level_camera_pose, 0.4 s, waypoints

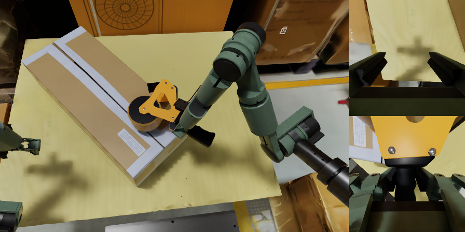R 72 649 291, -13 99 10, 56 -1 83, 35. L -421 735 220, -1 100 3, 99 1 15, 75. Camera 860, 6 89 44, 100 -7 0
R518662323487599510556499583035 L395684305499600503599501515075

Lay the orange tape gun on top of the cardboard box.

R508667322486599508547499588000
